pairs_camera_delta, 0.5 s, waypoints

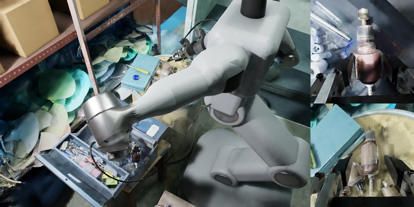R 95 -236 1337, -57 20 79, 79 -11 60, 55. L -98 254 1184, 19 36 91, 97 -23 -11, 44. Camera 1109, 0 -66 -75

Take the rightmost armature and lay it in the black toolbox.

R: position x=+4 y=+2 z=+7 rotation rx=+0.8 ry=+1.5 rz=-0.7 grip=+1 | L: position x=+9 y=+6 z=+17 rotation rx=+0.0 ry=+0.2 rz=+0.0 grip=-44
